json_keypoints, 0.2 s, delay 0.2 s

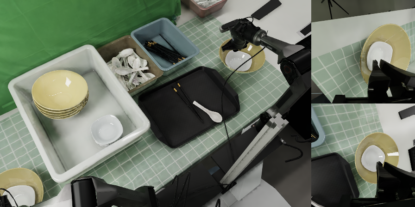R 330 -397 152, 19 -39 -90, -31 -90 32, 14. L 227 707 100, 38 15 -91, 89 -32 32, 15. Camera -155 372 1073, 42 -28 -86, -56 -83 0
{"right": {"points": [307.0, -351.2, 259.8, 335.3, -382.1, 146.1, 324.6, -412.8, 156.9]}, "left": {"points": [181.5, 689.3, 210.0, 242.6, 701.4, 106.0, 211.7, 712.5, 94.9]}}

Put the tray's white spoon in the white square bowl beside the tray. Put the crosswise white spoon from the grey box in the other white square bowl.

{"right": {"points": [307.0, -351.6, 261.2, 335.9, -381.6, 147.3, 324.7, -413.2, 158.2]}, "left": {"points": [183.5, 685.5, 237.8, 244.1, 697.0, 133.4, 212.8, 708.5, 122.4]}}
